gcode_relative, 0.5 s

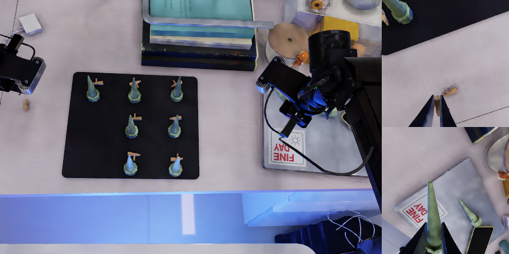R 337 -289 155, 25 -2 -97, 79 -58 21, 16. L 405 277 57, -9 -39 -92, -95 32 -4, 7. Camera 1 4 849, 38 -11 -92, -1 -99 11

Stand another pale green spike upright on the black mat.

T1 G91 G1 X-8.7 Y70.9 Z10.8 A1.8 B-8.5 C-9.4 S0.7
T2 G91 G1 X0.9 Y-2.5 Z10.9 A-3.5 B0.0 C3.4 S0.0
